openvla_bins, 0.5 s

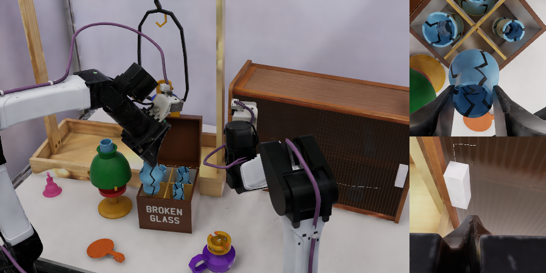R 95 24 1235, 11 -40 91, 99 6 -10, 0. L -133 50 1140, 43 51 74, 62 43 -65, 33. Camera 884, 0 -83 -55

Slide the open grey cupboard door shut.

128 128 128 128 128 128 0 128 136 134 128 128 128 32
